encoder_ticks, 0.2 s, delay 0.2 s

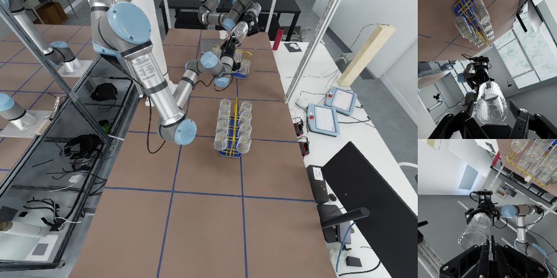R joints 42 -58 115 -173 263 0, 497 -31 503, 19 92 35, -79 36 -50, 8. L joints -60 -138 -90 -38 -223 -36, 552 19 518, -35 -94 0, 81 -31 49, 88. Camera 403 -1122 1004, -2 57 -82, 100 5 1
2524,1388,3361,77,5040,2051,8,1365,474,1019,1620,-486,1638,88

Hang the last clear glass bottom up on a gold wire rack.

2524,1390,3361,73,5041,2050,47,1367,473,1020,1616,-486,1640,43
